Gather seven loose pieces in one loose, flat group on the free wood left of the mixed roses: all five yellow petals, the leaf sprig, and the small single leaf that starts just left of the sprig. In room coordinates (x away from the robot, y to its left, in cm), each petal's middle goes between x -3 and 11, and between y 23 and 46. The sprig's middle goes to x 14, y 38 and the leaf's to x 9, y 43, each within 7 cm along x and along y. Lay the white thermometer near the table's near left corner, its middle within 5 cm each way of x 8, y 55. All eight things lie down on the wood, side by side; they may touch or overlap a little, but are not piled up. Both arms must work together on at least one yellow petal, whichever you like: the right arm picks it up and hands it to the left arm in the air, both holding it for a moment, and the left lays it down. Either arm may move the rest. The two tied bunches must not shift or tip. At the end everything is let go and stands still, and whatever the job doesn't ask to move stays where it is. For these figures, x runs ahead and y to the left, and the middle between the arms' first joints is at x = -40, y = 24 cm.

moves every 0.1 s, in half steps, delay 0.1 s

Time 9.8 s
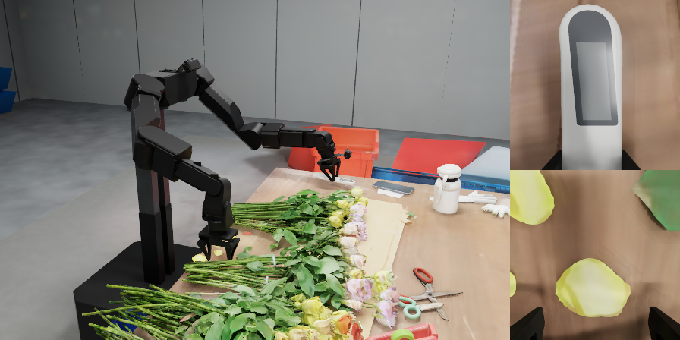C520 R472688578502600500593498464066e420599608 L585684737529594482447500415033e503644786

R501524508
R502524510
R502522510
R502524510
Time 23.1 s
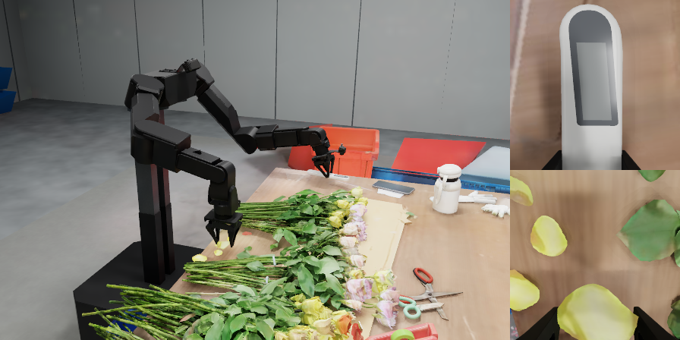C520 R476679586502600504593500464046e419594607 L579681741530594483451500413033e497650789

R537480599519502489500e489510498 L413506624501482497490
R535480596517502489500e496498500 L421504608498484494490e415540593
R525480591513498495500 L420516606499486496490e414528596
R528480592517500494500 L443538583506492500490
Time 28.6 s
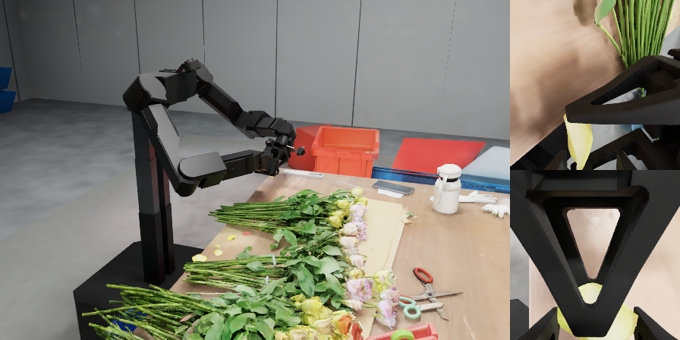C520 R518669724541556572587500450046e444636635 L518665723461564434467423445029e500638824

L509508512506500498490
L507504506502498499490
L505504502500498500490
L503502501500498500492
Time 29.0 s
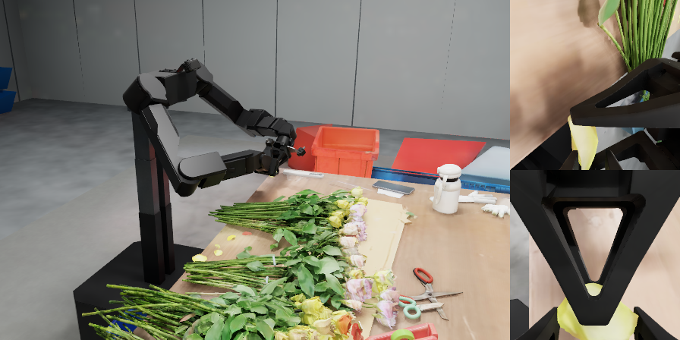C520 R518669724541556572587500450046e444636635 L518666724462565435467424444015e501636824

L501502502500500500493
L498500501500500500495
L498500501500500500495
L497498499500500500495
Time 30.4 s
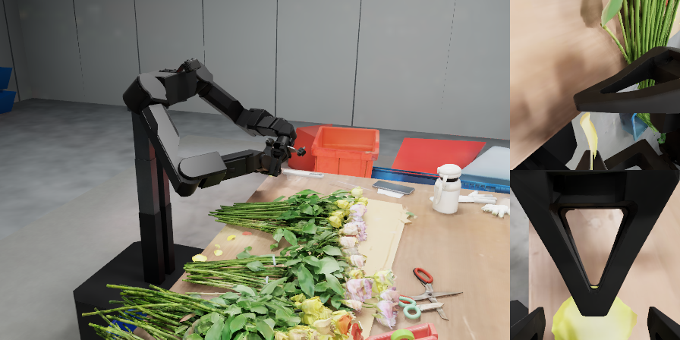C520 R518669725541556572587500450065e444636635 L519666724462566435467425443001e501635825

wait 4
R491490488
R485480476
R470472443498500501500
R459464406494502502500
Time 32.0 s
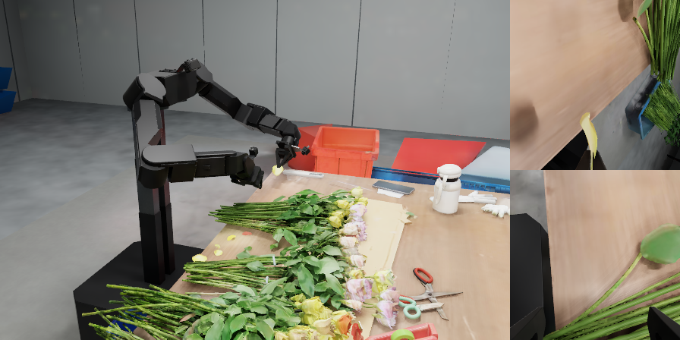C520 R496668678528578556589500455065e419616613 L525672739463565434464424446001e498631835

R451498345473506512500 L500568523506498504500e496506500
R450500348473506512500 L494560513504498505500e499506496
R442510349473504514500 L490546508
R443516346473506514500 L496532506
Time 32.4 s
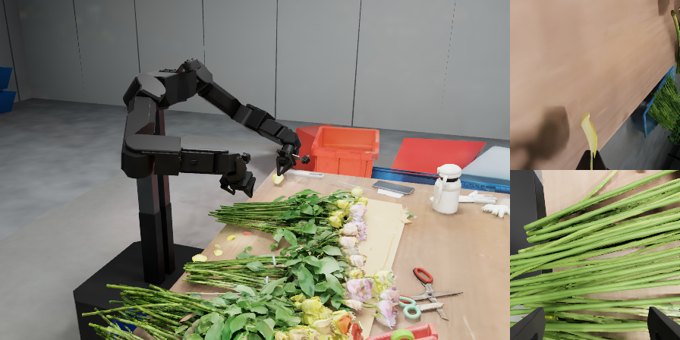C520 R487667652522588543590499456065e409606608 L526682743462566435465425444001e497632835

R439520348473506514500e452476492 L494522502
R436522351473506512500e455484493 L491518503
R437528357476508511500 L488516502501500504519
R430532357475508513500 L488516502501500504519
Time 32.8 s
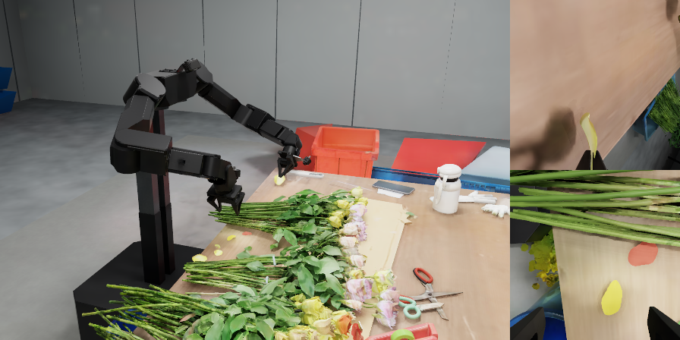C520 R477672630514595527591499459065e403602606 L527683744463566435466425444001e497632835

R429536360475508513500 L491514510501500504513
R427534365477508513500 L494514519e500490511
R433528382481508511500 L504506535e499482520
R439522397483508511500 L513498553
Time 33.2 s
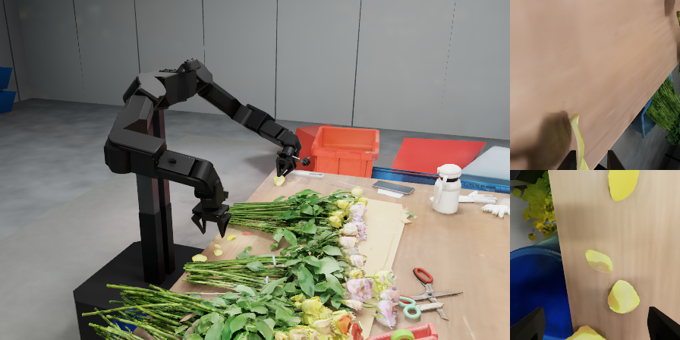C520 R466680605506599510592499460065e399602606 L526684744462565434466424445019e497632835

R453514424488506507500 L532442569
R458510439491506505500e494476496 L535394570
R466502461494506507500e496474495 L543392570510490469513
R472494470494504507500 L543418565520484444513
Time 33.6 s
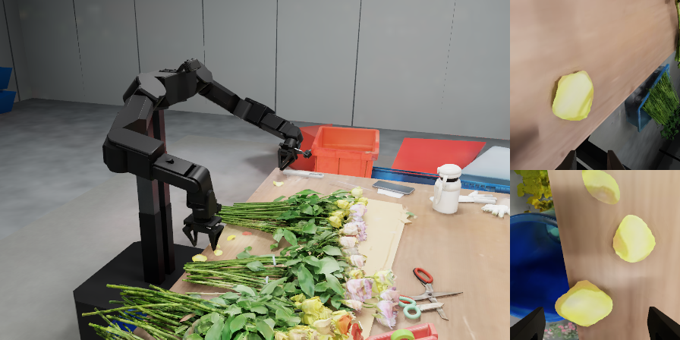C520 R459684591502600502591499459065e399601606 L530675757464567436468426441021e495624844

R486490484 L522444571527486441519
R483492483 L519448568525488442512
R483492483 L519450568525486442518
R483492483 L517454570526484443513
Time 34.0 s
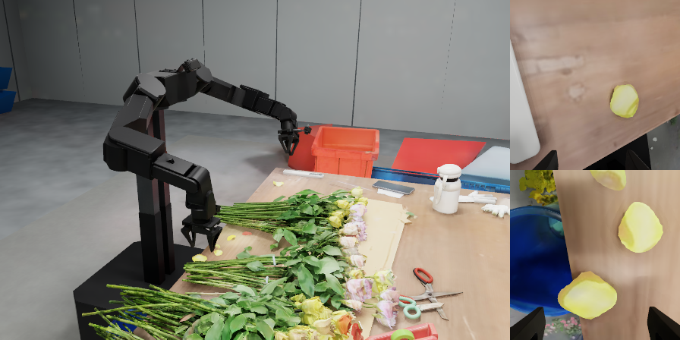C520 R458684590501600502591500459065e399599606 L539664771506585448452457424044e490610857

R488492485 L506466556521490458513
R495496493e503482497 L496482540517494470507
Re506484498 L494496519510498486500
R496498500 L483506506
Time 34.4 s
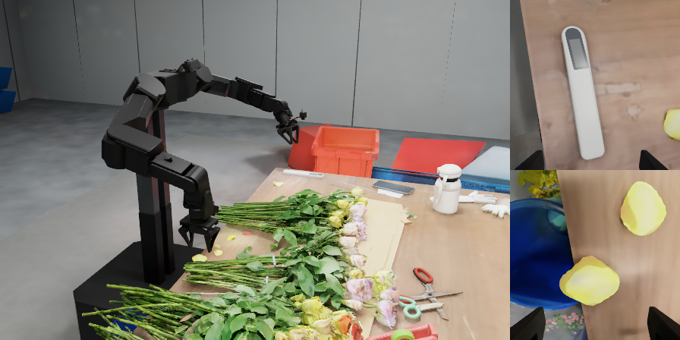C520 R457684588501600500591499458065e398598606 L545657781536585461451482415058e485602863

L489510504
L491508503
R498504501 L489510504
L491508503
L493506505
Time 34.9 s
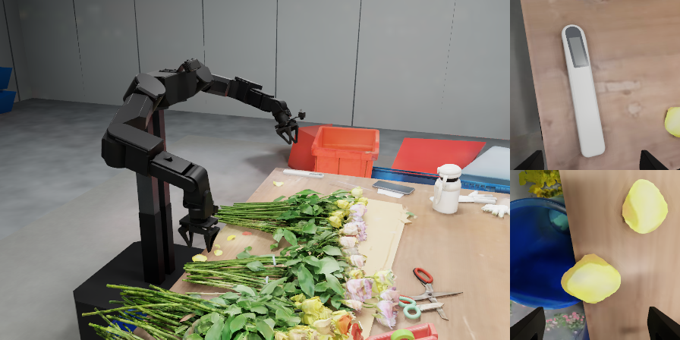C520 R456683588500600500591500458065e399597605 L543657782536585462450483415059e484602863

L498502505
hold
hold
hold
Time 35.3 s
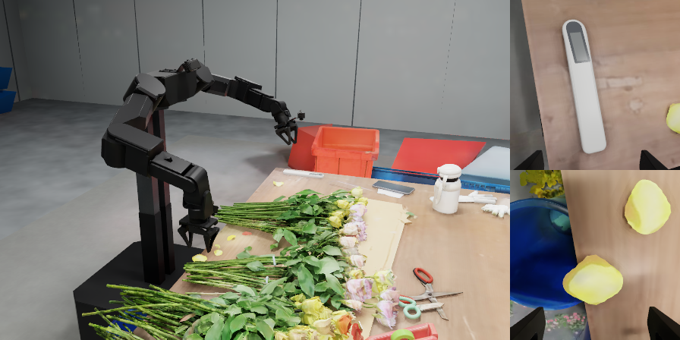C520 R456684588500600500591500458065e399597605 L543658782536585462450483415059e484602863

hold
R503512501500494500500
R501524502500490500500
R499530503498488501500
R503528509501488502500
R502524512499490503500
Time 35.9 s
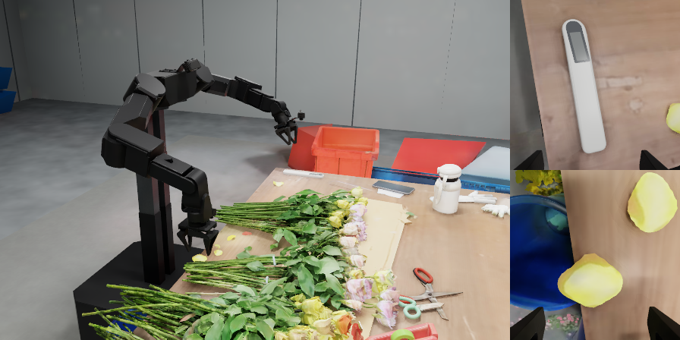C520 R456686587501600500592499461065e399597605 L543658782536585462450483415059e484602863

R505524513499492503500
R508526516503494501500
R507530519503494503500
R506530517501494504500
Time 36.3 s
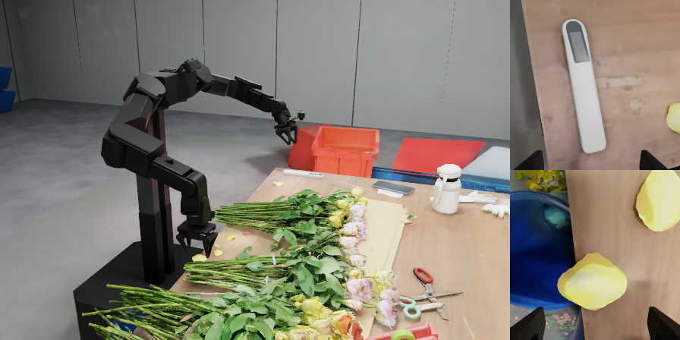C520 R455688586501600500593499463065e400597605 L543658782536585462450483415059e484602863

R506526515
R503522514
R506518515
R506518517
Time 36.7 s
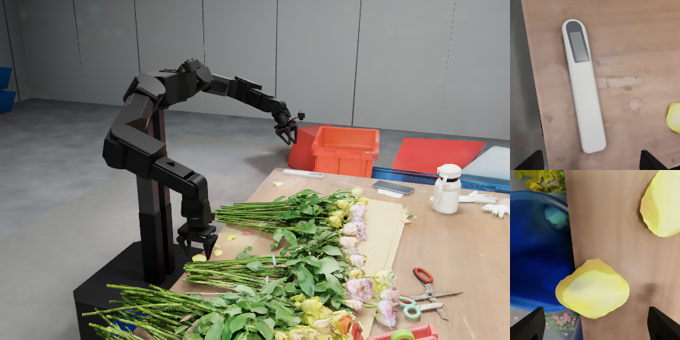C520 R455690586501600500593499463065e400598606 L543658782536585462450483415059e484602863

R506518517
R506516517
R506512511
R504504505
hold
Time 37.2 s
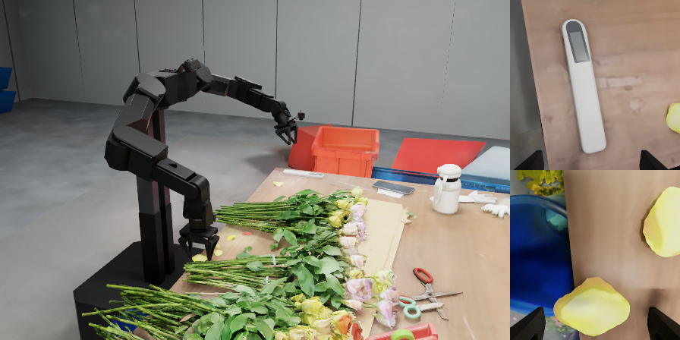C520 R456692588500600500594500465065e402599606 L543658782536585462450483415059e484602863

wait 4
R501498504
R502496506
R504498505
R505500509
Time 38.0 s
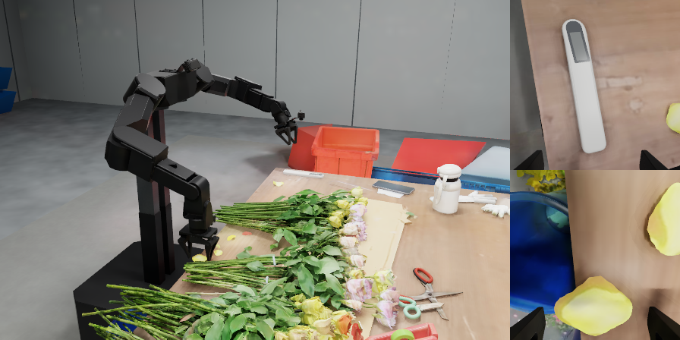C520 R456692588499600499594500465065e402599606 L543658782536585462450483415059e484602863

R505500507501500497495
R505500507501500497495
R505498509504500499495
R503498508502500499495
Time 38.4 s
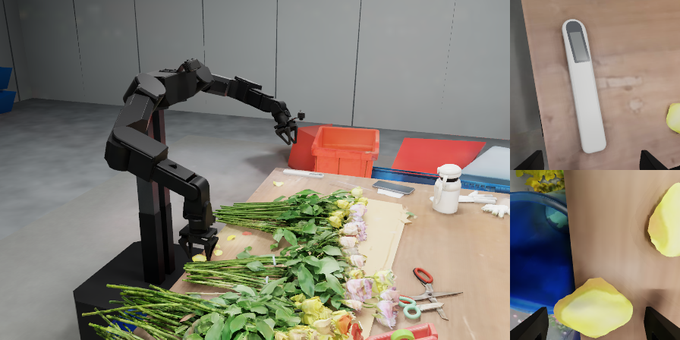C520 R456692588500600499594500465061e402599606 L543658782536585462450483415059e484602863

R503498508502500499495
R503498508502500499495
R500500504502500499495
R501500504502500499495
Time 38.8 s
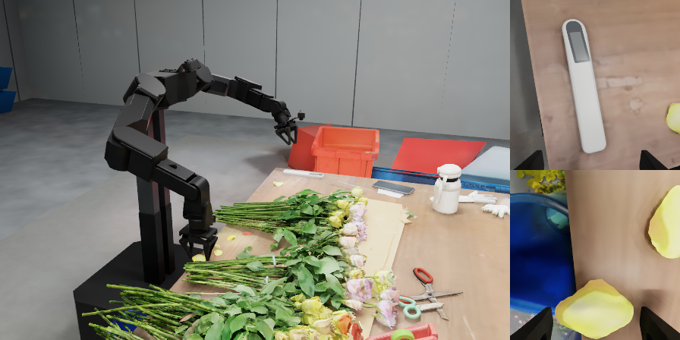C520 R456692588499600499594500465055e402599606 L543658782536585462450483415059e484602863

R501500502500498500495
R499498503500500500495
R501498502500500500495
R501498502500500500495
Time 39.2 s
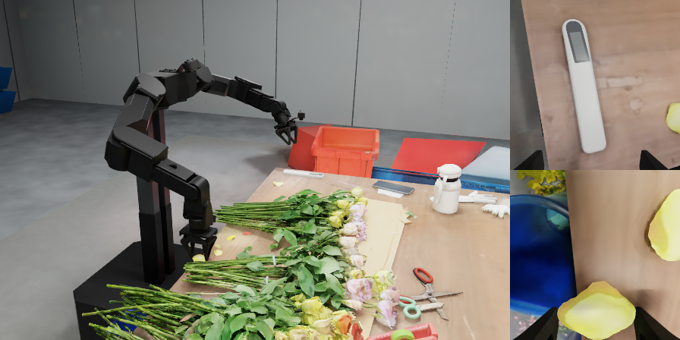C520 R456692589500600500594500465048e402599606 L543658782536585462450483415059e484602863

R499496498500500500495
R500494500500500500495e502488499
R501482497499500498508e499482496
R500468496
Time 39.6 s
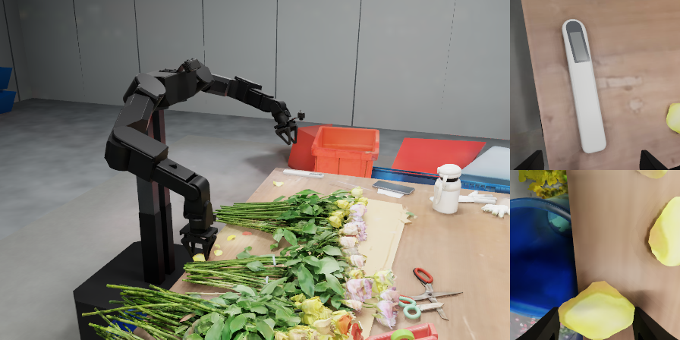C520 R456692590499600501594501465046e402599606 L543658782536585462450483415059e484602863

R501442491
R496420482
R499436479495502498500
R504466482496502495500
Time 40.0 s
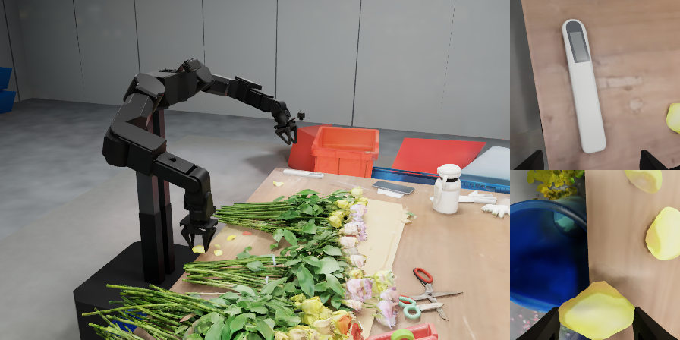C520 R456685591498600502594503466046e400596605 L543658782536585462450483415059e484602863

R504486488
R502488489
R502488489
R502488489
R502488489
R498490490
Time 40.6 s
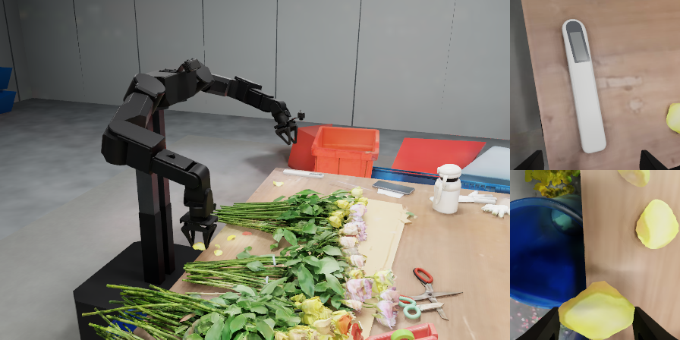C520 R456683590499600501594501466046e400594605 L543658782536585462450483415059e484602863

R497494492
R499496496
hold
hold
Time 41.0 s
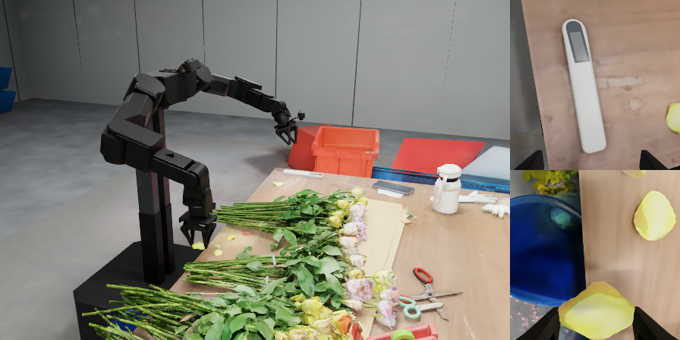C520 R456682589499600501594501465046e399594605 L543658782536585462450483415059e484602863

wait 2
R513492525500502500500
R526486548502506499500
R550480590505506496500
R556482618506508498500
R564480634506504500500
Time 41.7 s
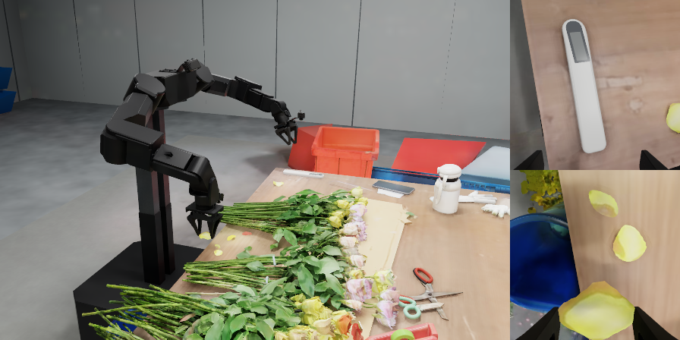C520 R462675599502600500590499457046e399594605 L543658782536585462450483415059e484602863

R568482643508502499500
R572484648508500499500
R565484649506500500500
R566490650506502500500
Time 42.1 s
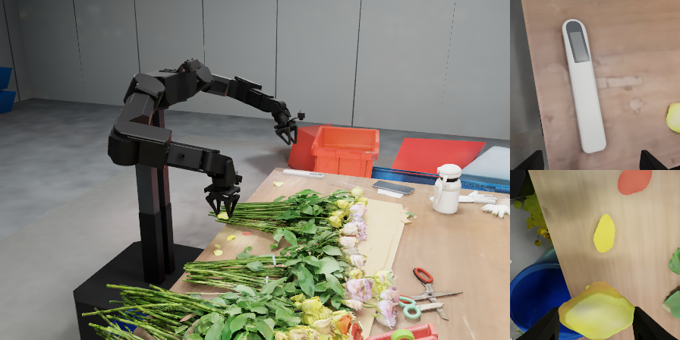C520 R475669621504600502585497447046e405596606 L543658782536585462450483415059e484602863

R564492657508502499500
R561500659508500499500
R556502658508500499500
R554506659508502499500
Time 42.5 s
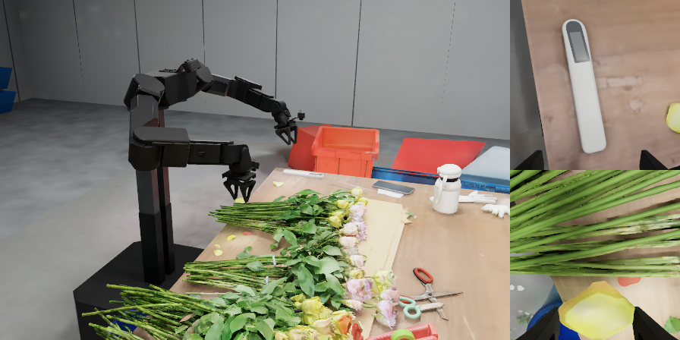C520 R489666646507600504580497440046e419601609 L543658782536585462450483415059e484602863

R553508660508502499500
R549512661508502499500e614526556
R546516658506502500500e618520565
R545516652503500501500
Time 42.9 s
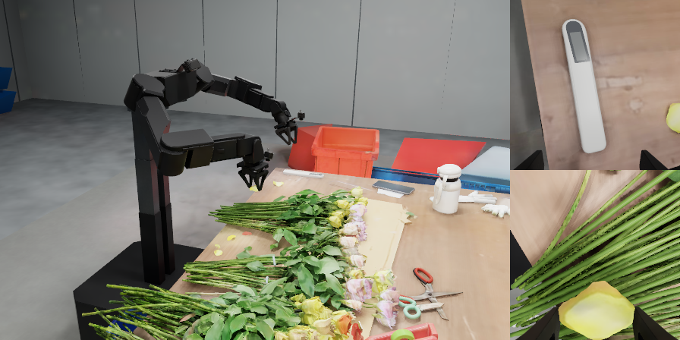C520 R500667673510599507573498432046e438608617 L543658782536585462450483415059e484602863

R550518654506504500500
R547536651504506500500
R544550642503508501500e601526606
R538564637502510506500e593522613
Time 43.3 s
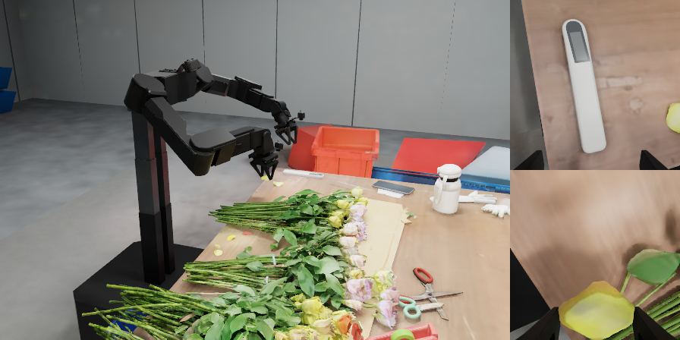C520 R512668701514598511569498428046e457613633 L543658782536585462450483415059e484602863

R538562633500508504500
R539566611503508501500
R524588587501506502500
R503596542496504506500e518534561
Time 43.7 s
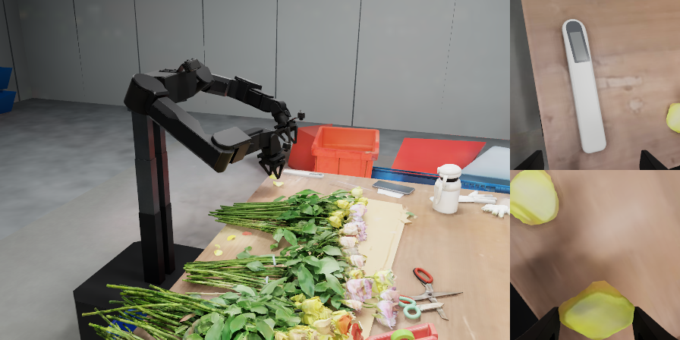C520 R519674723516598513565500424046e471617650 L543658782536585462450483415059e484602863

R498580518496502506500e512520538
R498552507
R497540510
R489530517
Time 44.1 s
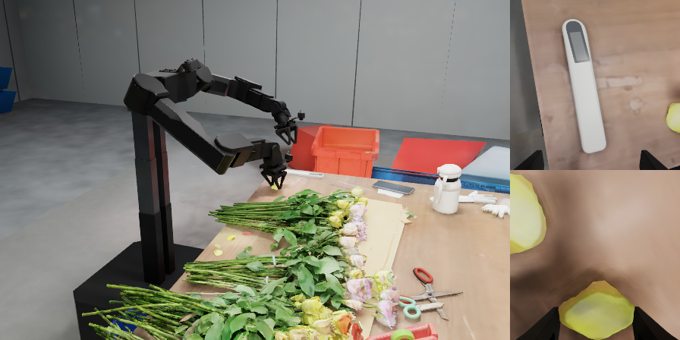C520 R522688726516598512562499422046e472622657 L543658782536585462450483415059e484602863

R485524518500498504500
R490518519
R490516519
R489516517
R489516517
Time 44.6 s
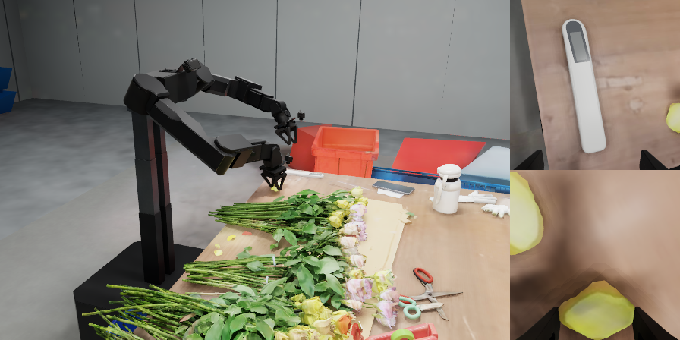C520 R521689726516598512562499422046e472622657 L543658782536585462450483415059e484602863

R492514514
R498508505
hold
hold
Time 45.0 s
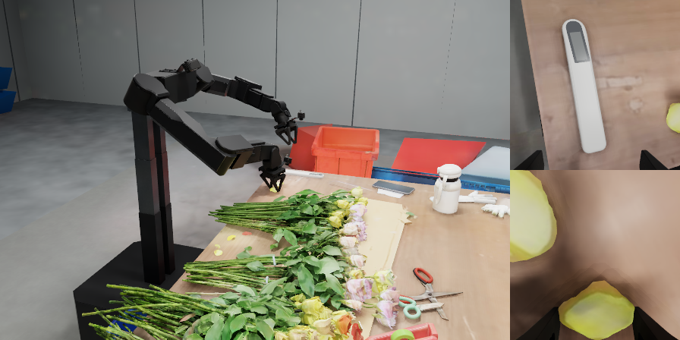C520 R520691728514598512563500422046e473623659 L543658782536585462450483415059e484602863

hold
R498498501500498500514
R498496501500500500514
R500486500500500500510
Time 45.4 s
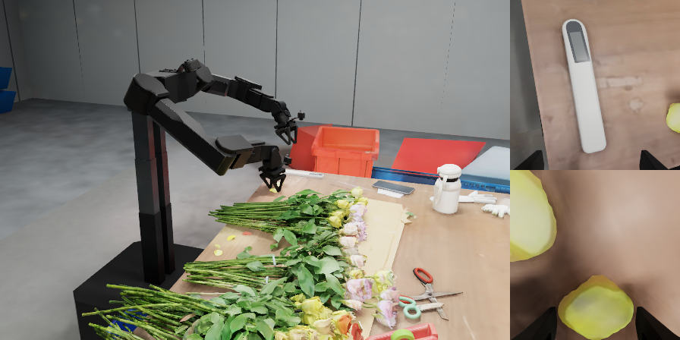C520 R520691728514598511563500422050e473623659 L543658782536585462450483415059e484602863

R499478503
R501458502500494500500
R501438504500490500500
R498412471499486498500
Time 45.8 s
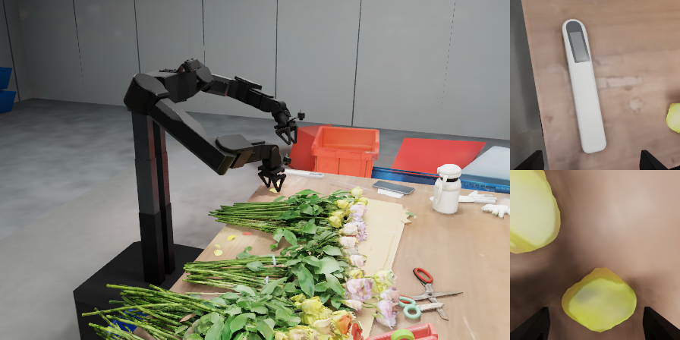C520 R519690727512599510563500423059e473623659 L543658782536585462450483415059e484602863

R485402442499482498500e492416426
R473418393499480496500e467414393
R469436358493480494500
R449464355494482500496
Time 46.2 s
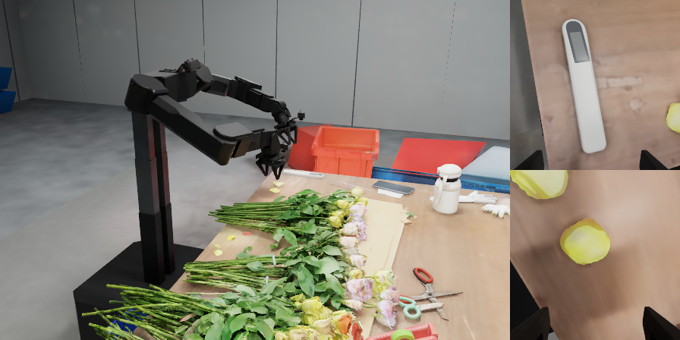C520 R516673717511599511574499433059e471609646 L543658782536585462450483415059e484602863

R442472366494480502500
R449468367496480501495
R454466364497482499500
R450478359496484500500
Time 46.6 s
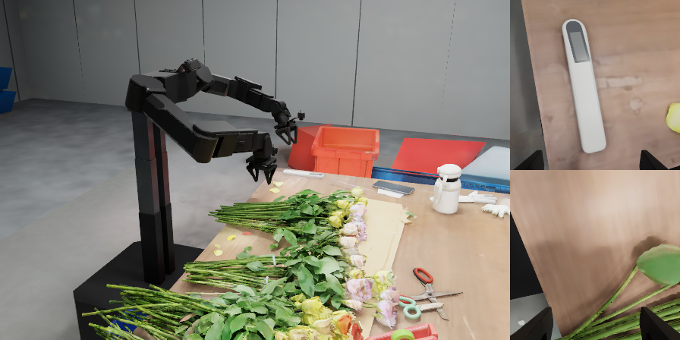C520 R506670692507599510584499446055e456600627 L543658782536585462450483415059e484602863

R446486360494482500500
R449488361493482498495
R454488357493484498495
R456492352491488499500
